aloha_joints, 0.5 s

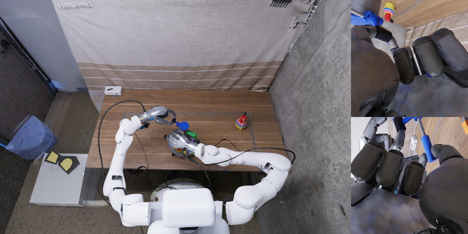R joints 13 -64 -86 -153 -74 -1 35, 445 59 326, 76 5 -64, -31 -84 -44, 11, tips -44 -155 227, -43 -170 228, -22 -142 136, 2 -144 130, 17 -149 127. L joints 33 36 7 -107 5 -9 -50, 535 62 352, -15 -63 -76, 95 -31 6, 18, tips -70 156 212, -70 186 215, -40 150 120, -16 154 117, 1 158 112. Camera -108 40 1402, 54 1 -84, -1 -100 -2
[0.570, 0.623, 0.122, -1.868, 0.087, -0.160, -0.864, 0.19, -0.070, 0.156, 0.212, -0.070, 0.186, 0.215, -0.040, 0.150, 0.120, -0.016, 0.154, 0.117, 0.001, 0.158, 0.112, 0.232, -1.115, -1.497, -2.672, -1.294, -0.023, 0.616, 0.11, -0.044, -0.155, 0.227, -0.043, -0.170, 0.228, -0.022, -0.142, 0.136, 0.002, -0.144, 0.130, 0.017, -0.149, 0.127]

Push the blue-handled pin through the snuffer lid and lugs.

[0.570, 0.623, 0.122, -1.868, 0.087, -0.160, -0.865, 0.00, -0.070, 0.156, 0.213, -0.070, 0.186, 0.215, -0.040, 0.150, 0.120, -0.016, 0.154, 0.117, 0.001, 0.158, 0.112, 0.202, -1.051, -1.512, -2.662, -1.366, -0.063, 0.695, 0.00, -0.044, -0.155, 0.227, -0.043, -0.170, 0.228, -0.022, -0.142, 0.136, 0.002, -0.144, 0.130, 0.017, -0.149, 0.127]
